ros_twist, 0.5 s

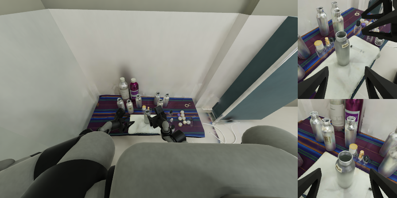R 437 33 202, 79 49 -36, 53 -85 0, 69. L 388 176 212, 57 -72 -40, -79 -61 -1, 52. Base. Camera 63 65 763, 68 -1 -73, 1 -100 2

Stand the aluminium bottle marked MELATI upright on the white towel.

finished: true
